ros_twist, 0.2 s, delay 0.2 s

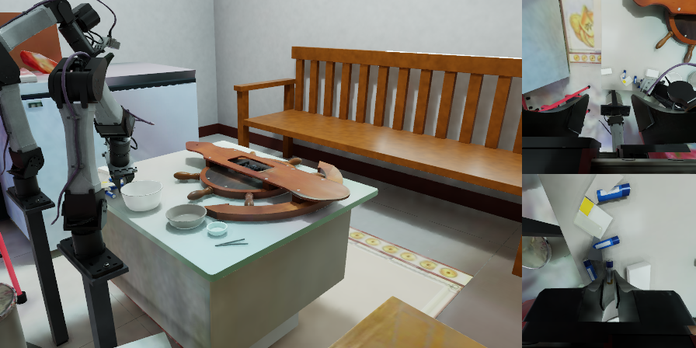R 227 72 24, 13 53 -84, 97 -25 0, 14. L 273 283 319, 49 3 -87, 4 -100 -1, 87. Camera -278 -1086 513, 65 67 -35, 72 -69 0

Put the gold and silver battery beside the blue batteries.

right_twist: {linear: {x: -0.012, y: -0.005, z: -0.012}, angular: {x: -0.03, y: 0.03, z: 0.04}}
right_gripper: {position: 0.027}
left_twist: {linear: {x: 0.000, y: 0.000, z: 0.000}, angular: {x: 0.00, y: 0.00, z: 0.00}}
left_gripper: {position: 0.087}
